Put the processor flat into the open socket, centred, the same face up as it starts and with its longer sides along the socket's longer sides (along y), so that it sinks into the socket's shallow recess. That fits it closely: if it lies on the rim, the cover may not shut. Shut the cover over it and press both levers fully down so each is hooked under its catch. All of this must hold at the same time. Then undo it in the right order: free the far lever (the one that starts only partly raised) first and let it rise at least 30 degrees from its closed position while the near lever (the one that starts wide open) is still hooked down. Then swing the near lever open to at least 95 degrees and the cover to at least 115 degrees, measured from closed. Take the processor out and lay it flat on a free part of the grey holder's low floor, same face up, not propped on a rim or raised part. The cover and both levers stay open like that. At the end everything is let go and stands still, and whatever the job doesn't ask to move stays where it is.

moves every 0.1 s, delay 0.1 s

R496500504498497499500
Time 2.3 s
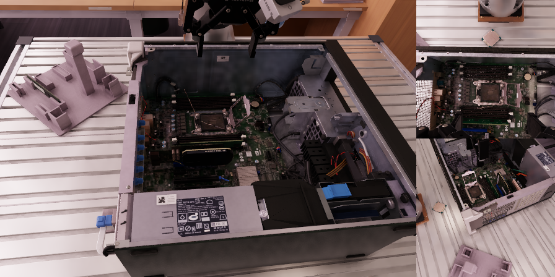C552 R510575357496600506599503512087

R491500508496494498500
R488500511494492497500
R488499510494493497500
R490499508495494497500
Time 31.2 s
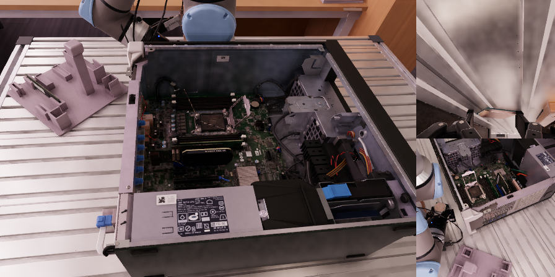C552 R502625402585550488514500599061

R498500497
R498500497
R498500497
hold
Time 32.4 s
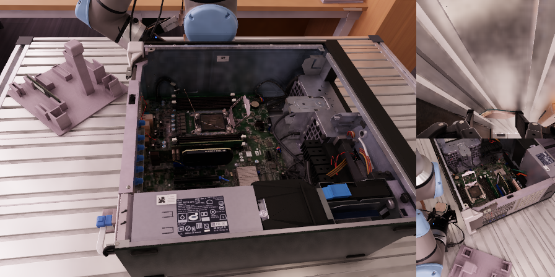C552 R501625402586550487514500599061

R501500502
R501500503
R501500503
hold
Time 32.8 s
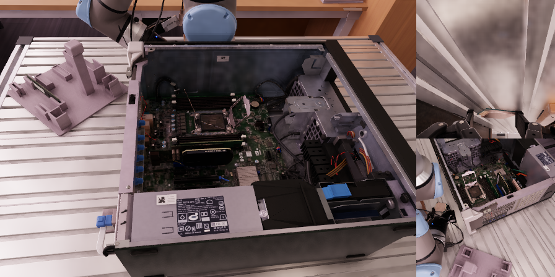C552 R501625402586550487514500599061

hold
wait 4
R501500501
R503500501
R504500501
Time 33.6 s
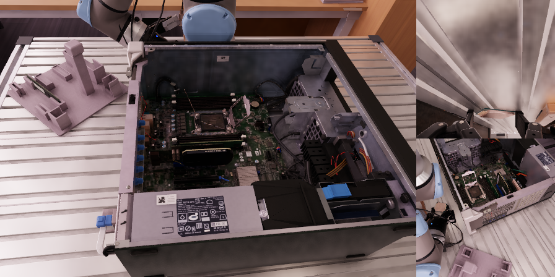C552 R502625403586550487514500599061

R504500501
R504500500
R505500500
R503500497
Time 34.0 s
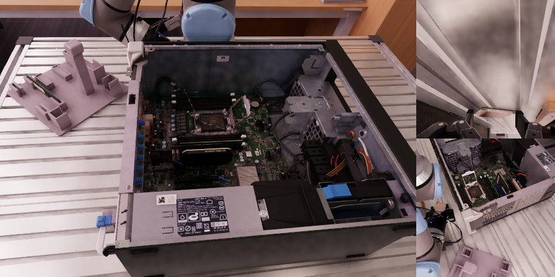C552 R503625403586550488514500599061

R501500496
R498500495
R498500496
R499500497
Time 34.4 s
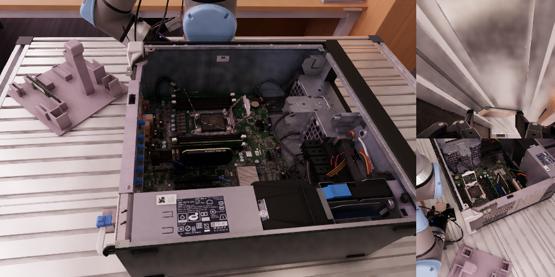C552 R503625402585551488514500599061

R499500497
R499500497
R499500497
R500500498
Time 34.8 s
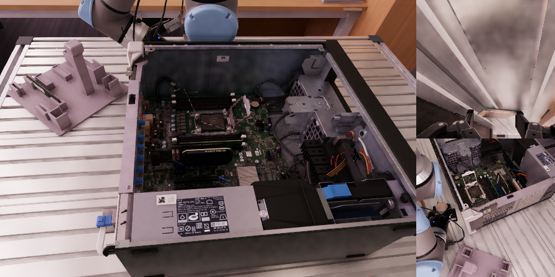C552 R503625401585551488514500599061

R500500498
R499500497
R499500497
R499500498
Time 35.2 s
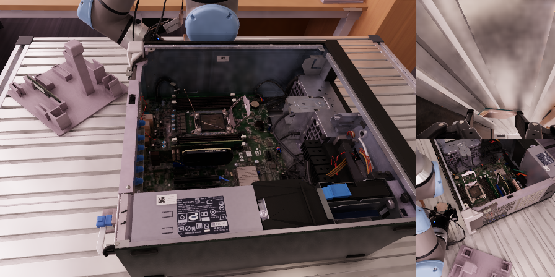C552 R502625400585551488514500599061

R501500500
R501500501
R502500502
R502500503
R502500503
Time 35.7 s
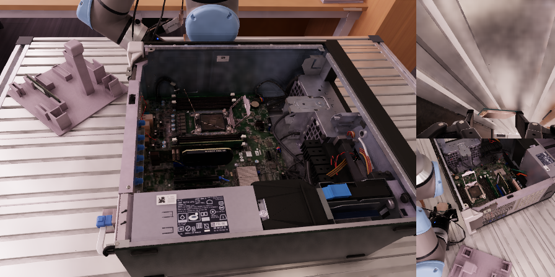C552 R502625400586550488514500599061

R501500503
R500500503
R501500503
hold
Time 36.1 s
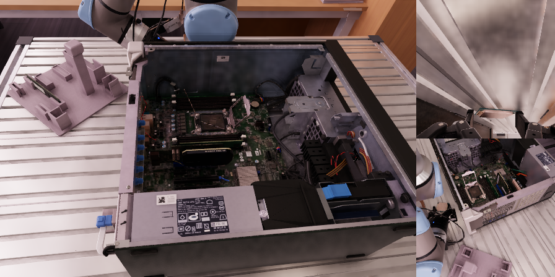C552 R503625401586550487514500599061

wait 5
R501500499500501500500
R502500499500503500500
R502499499500504500500
R502499499500505500500
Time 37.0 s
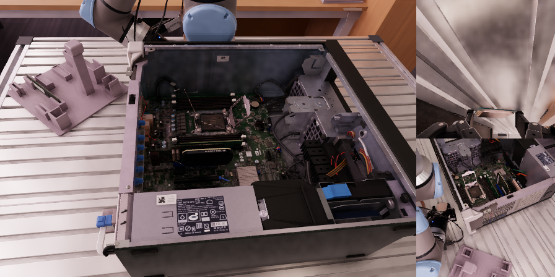C552 R503625401585550485517500599061

hold
R503500499
R502500499
R503500499
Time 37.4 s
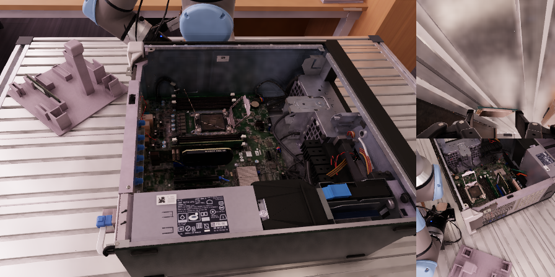C552 R504625401585550483520500598061

R502500499
R502500500
hold
hold
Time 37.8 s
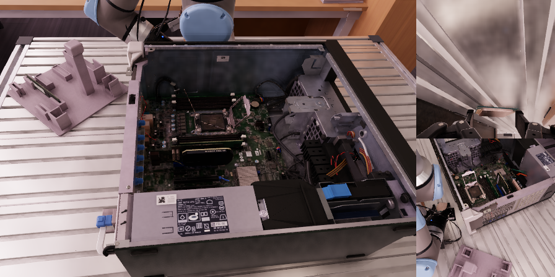C552 R505625401585550483520500598061

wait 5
R500500500501500500460
R500500500501500500460
R500500500500500500460
R500500500500500500460
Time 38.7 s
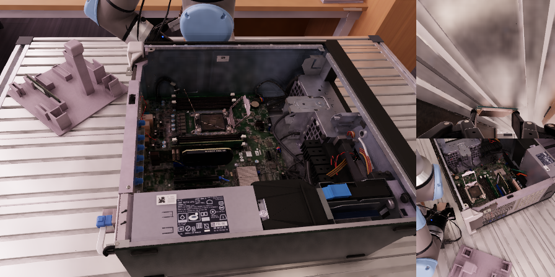C552 R505625401585550483520500598051

R500500500500500500460
R500500500500500500460
hold
hold
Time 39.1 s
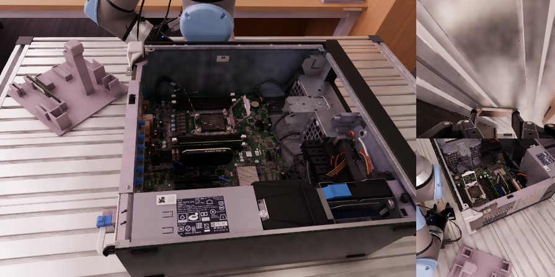C552 R505625401585550483520500598051

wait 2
R499499500
R498499500
R497498500
R498498500
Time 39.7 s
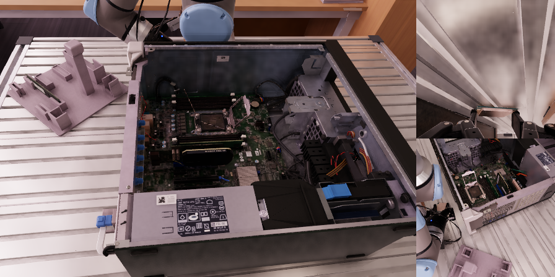C552 R504625401585550483520500598051

R496496501
R493494502
R493496502
R497498501
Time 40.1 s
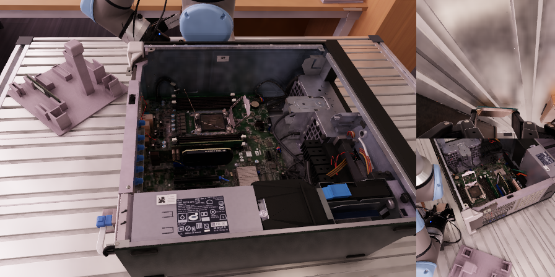C552 R502623402585550483520500598051

hold
hold
R495497501500501500490
R490495502500502500490
R486493503500503500490
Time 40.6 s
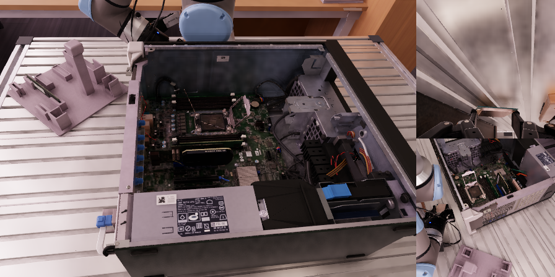C552 R500622402585550482521500598051

R486494503500504500490
R485495503500505500490
R484496503500506500490
R487496502500505500490
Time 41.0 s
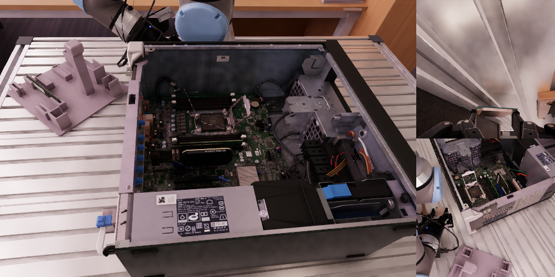C552 R495620403583550477526500597051

R487497501500506500490
R487498501500507500490
R483498502500509500490
R484498502500509499490
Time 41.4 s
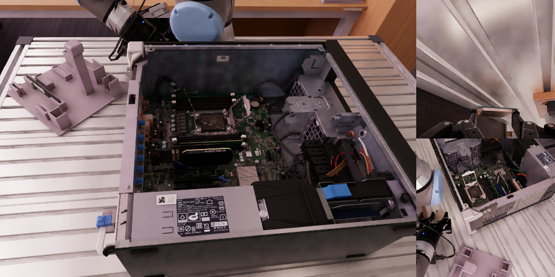C552 R490620403581551470534500594051

R486498501500507499490
R487499501500507499490
R486499501500507500490
R484500502500509500490
